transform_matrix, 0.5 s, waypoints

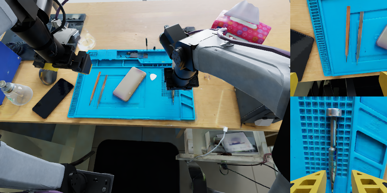R 354 -23 41, 14 6 -99, 14 -99 -4, 24. L 325 314 149, 7 0 -100, -2 -100 0, 93. Camera 79 17 552, 40 12 -91, 13 -99 -7
right matrix: 0.980 0.140 0.142 0.354 0.132 -0.989 0.063 -0.023 0.149 -0.043 -0.988 0.041; gripper: 0.024
left matrix: 0.998 -0.022 0.066 0.325 -0.022 -1.000 0.000 0.314 0.066 -0.002 -0.998 0.149; gripper: 0.093

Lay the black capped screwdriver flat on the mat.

right matrix: 0.796 0.263 0.545 0.407 0.176 -0.962 0.208 -0.009 0.579 -0.070 -0.813 0.082; gripper: 0.025
